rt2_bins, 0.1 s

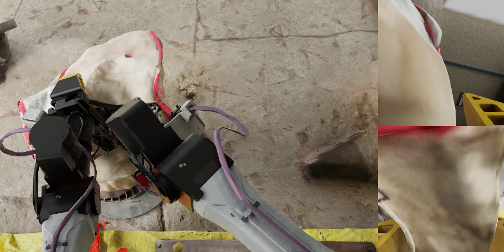R 351 165 286, 57 37 -73, -45 -60 -66, 56. L 447 284 340, 99 12 -3, 0 27 96, 34. Camera 13 19 907, 52 9 -85, 6 -100 -8

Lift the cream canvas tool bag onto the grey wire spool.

0 128 129 128 128 128 129 190 128 128 128 129 129 128 165
